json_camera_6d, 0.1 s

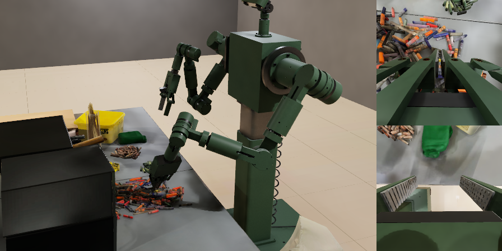R -131 -64 2310, -28 93 22, -34 -31 89, 85. L -128 234 1767, -27 54 79, 90 -15 41, 4. Camera 858, 0 -94 -34
{"right": {"position": [-0.131, -0.064, 2.310], "rotation": [-0.896, -0.176, -0.408, -0.342, -0.312, 0.886], "gripper": 0.085}, "left": {"position": [-0.128, 0.234, 1.767], "rotation": [-0.342, -0.826, 0.449, 0.900, -0.150, 0.409], "gripper": 0.004}}

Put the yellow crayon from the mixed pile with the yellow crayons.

{"right": {"position": [-0.131, -0.064, 2.310], "rotation": [-0.896, -0.176, -0.408, -0.342, -0.312, 0.886], "gripper": 0.085}, "left": {"position": [-0.128, 0.234, 1.767], "rotation": [-0.343, -0.826, 0.447, 0.899, -0.151, 0.411], "gripper": 0.009}}
